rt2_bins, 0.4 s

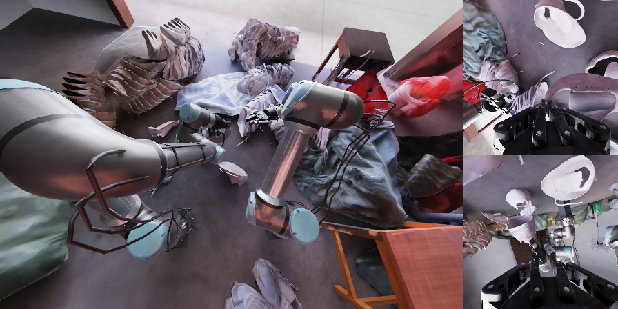R 533 -155 284, -39 91 10, -88 -41 24, 29. L 520 -25 259, 28 -50 -82, 10 86 -50, 7. Camera 84 2 953, 35 -6 -93, -7 -100 3

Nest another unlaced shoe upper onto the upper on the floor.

0 128 128 128 128 128 128 168 101 160 100 169 151 92 254
